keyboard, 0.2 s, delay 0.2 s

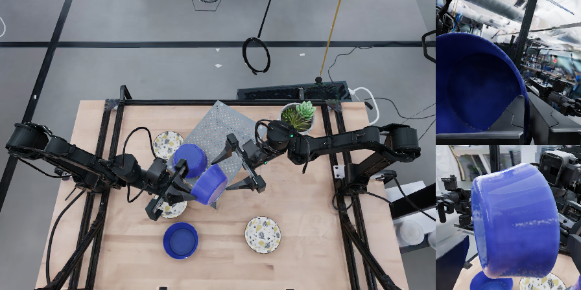R 0 745 253, -88 2 -48, -48 4 88, 80. L -76 728 189, 91 -23 -35, -41 -30 -86, 3. Camera 1033, -1 91 42, 100 1 0

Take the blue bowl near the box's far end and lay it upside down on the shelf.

R> l1 x40 L> x3
